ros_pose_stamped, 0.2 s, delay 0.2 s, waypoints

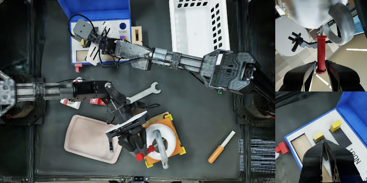R 223 188 78, 32 64 -69, 89 -46 -1, 0. L -158 -8 224, -86 -51 -5, 40 -74 55, 15. Camera 0 -2 857, 4 1 -100, 0 -100 -1
right_pose: {position: {x: 0.2230, y: 0.1882, z: 0.0781}, orientation: {x: -0.788, y: -0.475, z: -0.331, w: 0.209}}
right_gripper: {position: 0.0000}
left_pose: {position: {x: -0.1580, y: -0.0079, z: 0.2244}, orientation: {x: 0.723, y: -0.017, z: -0.587, w: 0.363}}
left_gripper: {position: 0.0155}

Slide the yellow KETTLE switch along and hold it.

right_pose: {position: {x: 0.2211, y: 0.1866, z: 0.0632}, orientation: {x: -0.791, y: -0.480, z: -0.324, w: 0.200}}
left_pose: {position: {x: -0.1566, y: -0.0156, z: 0.2120}, orientation: {x: 0.722, y: -0.022, z: -0.585, w: 0.369}}
left_gripper: {position: 0.0000}
